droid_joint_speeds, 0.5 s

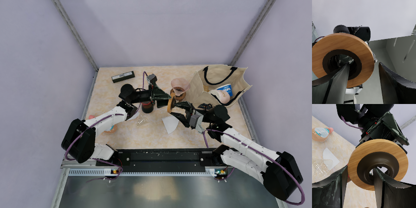R joints 33 54 24 45 -52 -38, 193 -38 281, 7 98 16, 65 -17 74, 42. L joints -33 82 48 50 54 -100, 219 -21 331, 4 -99 17, -4 17 99, 50. Camera -106 20 854, 50 3 -87, 1 -100 -3

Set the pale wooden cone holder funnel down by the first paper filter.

[0.00, 0.00, 0.00, 0.00, 0.00, 0.00, 1.00, 0.00, 0.01, -0.01, 0.02, -0.01, 0.00, 1.00]
